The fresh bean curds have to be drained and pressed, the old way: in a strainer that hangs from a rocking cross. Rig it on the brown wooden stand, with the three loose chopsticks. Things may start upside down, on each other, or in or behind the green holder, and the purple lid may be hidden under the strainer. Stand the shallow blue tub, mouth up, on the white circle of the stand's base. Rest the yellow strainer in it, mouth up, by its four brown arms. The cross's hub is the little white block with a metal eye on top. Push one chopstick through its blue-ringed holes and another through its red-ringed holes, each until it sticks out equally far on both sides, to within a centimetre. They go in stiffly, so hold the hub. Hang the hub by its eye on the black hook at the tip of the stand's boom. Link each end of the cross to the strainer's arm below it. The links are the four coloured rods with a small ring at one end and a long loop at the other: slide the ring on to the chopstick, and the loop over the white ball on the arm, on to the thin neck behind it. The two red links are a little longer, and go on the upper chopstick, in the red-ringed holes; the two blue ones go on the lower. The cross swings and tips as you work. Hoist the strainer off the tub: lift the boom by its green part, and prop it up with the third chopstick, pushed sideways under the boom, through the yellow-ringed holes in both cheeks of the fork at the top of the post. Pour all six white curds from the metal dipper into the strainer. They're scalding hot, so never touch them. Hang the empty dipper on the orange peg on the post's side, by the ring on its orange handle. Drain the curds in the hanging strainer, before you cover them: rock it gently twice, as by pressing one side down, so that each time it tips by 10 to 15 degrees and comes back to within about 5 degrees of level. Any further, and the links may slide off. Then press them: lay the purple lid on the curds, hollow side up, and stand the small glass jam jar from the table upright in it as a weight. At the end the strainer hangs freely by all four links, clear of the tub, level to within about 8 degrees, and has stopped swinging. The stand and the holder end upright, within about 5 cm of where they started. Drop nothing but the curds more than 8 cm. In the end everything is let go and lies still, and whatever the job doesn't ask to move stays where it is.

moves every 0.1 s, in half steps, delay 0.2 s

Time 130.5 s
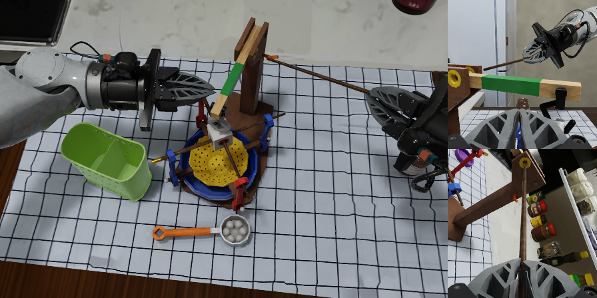C566 R557638336447535577523418553005e615590214 L496643341600501493493500400000e395605285

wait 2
L518500500
L536500499
L544502494
L544502492
L526494494
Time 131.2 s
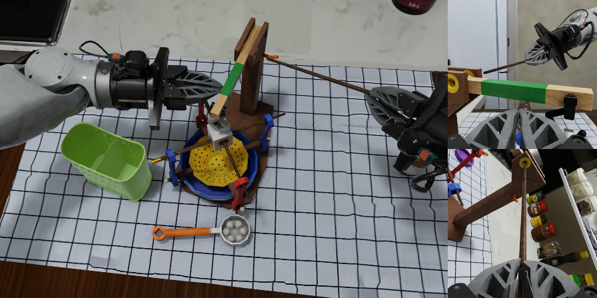C566 R557638336447535577523418553005e615590214 L500643341600500494494500400000e397605286

L508486495
L500484500496500500500
L498484500494500503500
L500486500492500505500
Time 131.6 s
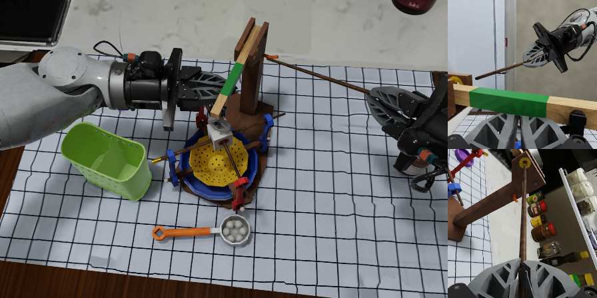C566 R557638336447535577523418553005e615590214 L505642340600500493493499400000e398605288

L500482500492500503500
L500482500492500503500e491500493
L500482500492500503500e491500493
L500480500494500501500
